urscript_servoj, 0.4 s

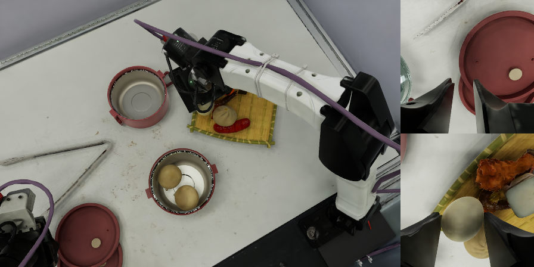R joints 22 121 98 -55 6 21, 399 -149 60, 25 0 -97, 1 -100 1, 50. L joints 2 75 48 -39 9 17, 263 300 81, 40 -13 -90, -30 -96 1, 24. Camera 158 2 775, 23 -14 -96, -48 -88 1
servoj([0.3834, 2.1047, 1.7063, -0.9532, 0.1007, 0.3641]) # right
rq_move(109) # right
servoj([0.0379, 1.3051, 0.8321, -0.6868, 0.1586, 0.2966]) # left
rq_move(186) # left

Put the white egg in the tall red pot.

servoj([0.4701, 2.0568, 1.9360, -1.2509, 0.1040, 0.1697]) # right
rq_move(128) # right
rq_move(187) # left
